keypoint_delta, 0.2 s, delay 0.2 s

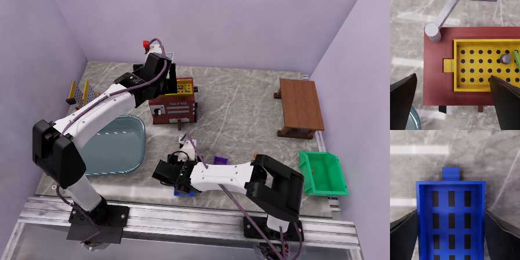R -32 821 281, 1 77 64, 100 3 -4, 74. L -130 630 550, -5 58 82, 100 0 6, 86. Camera 849, 1 87 50, 100 -1 0

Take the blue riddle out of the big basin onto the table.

R506508501552492513471486513 L500500500504500500496500500
